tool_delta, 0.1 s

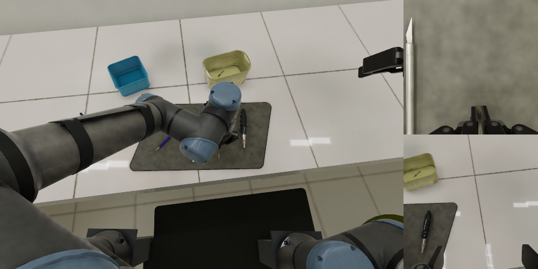R 363 329 294, 0 89 46, 100 0 0, 87. L 53 704 289, 0 100 1, 100 0 8, 8. Camera 748, -1 90 43, 100 1 0

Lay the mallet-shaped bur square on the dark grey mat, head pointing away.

L499504524500500508492
